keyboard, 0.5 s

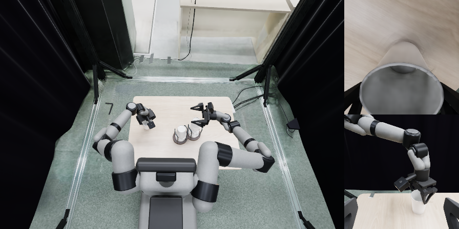R 134 947 550, -100 0 0, 0 0 100, 89. L -162 1173 627, 0 100 0, -87 0 -49, 75. Camera 1262, 1 86 50, 100 -2 0

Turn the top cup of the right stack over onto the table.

L> a1 f2 w2 x2
